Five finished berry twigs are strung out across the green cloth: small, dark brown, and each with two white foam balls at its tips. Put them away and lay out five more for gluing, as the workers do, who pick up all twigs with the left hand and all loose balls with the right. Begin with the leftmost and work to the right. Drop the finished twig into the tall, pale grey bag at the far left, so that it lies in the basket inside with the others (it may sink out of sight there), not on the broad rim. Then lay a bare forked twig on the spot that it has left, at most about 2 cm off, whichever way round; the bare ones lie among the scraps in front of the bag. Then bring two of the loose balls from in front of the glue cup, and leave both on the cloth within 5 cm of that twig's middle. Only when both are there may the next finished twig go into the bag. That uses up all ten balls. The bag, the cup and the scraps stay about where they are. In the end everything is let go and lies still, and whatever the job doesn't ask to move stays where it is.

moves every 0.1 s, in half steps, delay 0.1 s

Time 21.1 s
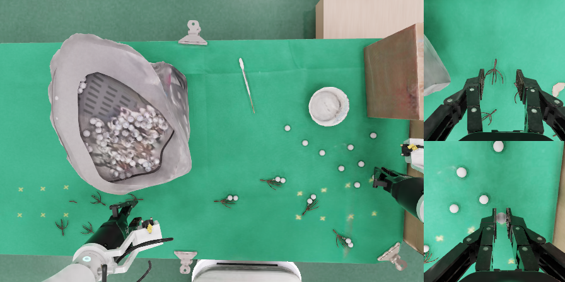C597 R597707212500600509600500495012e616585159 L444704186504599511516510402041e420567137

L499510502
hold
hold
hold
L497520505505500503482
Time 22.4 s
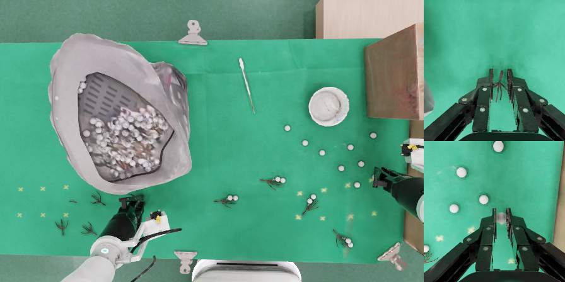C597 R597707212500600509600500495012e616585159 L443718188500598518516518403016e422575139

L504502501500500500487
L502500501500500500494
L502500500
L500488500
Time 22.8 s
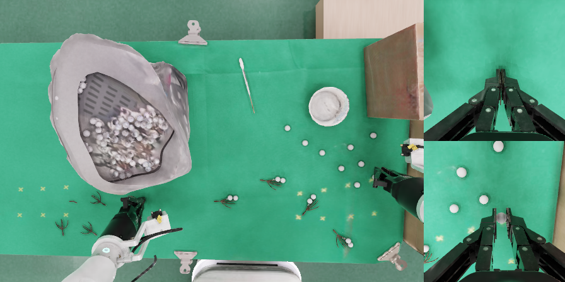C597 R597707212500600509600500495012e616585159 L443718188500598518516518403001e423575139

L500476500
L498458500495500497500
L500446498490500494500
L499448504492496494500
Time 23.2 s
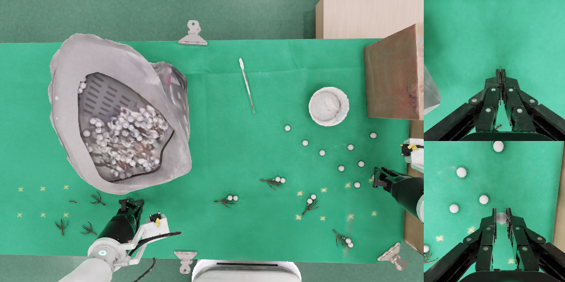C597 R597707212500600509600500495012e616585159 L444713188501599515514515402001e422572139

L500458502495496495500
L500478498
L498492500
hold
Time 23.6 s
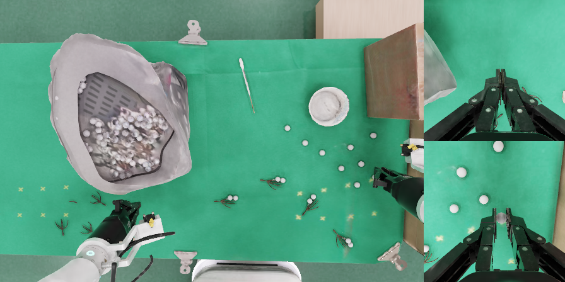C597 R597707212500600509600500495012e616585159 L444706188504599512516512402001e421568139

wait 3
L516494490496502501500
L534490479492504500500
L567486465485510500500
L584486450479514499500
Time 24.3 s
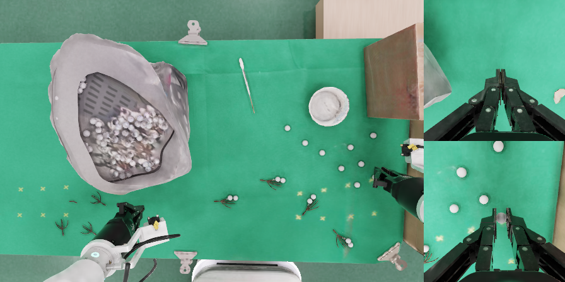C597 R597707212500600509600500495012e616585159 L448705185504600508515508401001e423568141

L607492440475522500499
L614498435474524502500
L614512435478524503500
L606524436483522504499
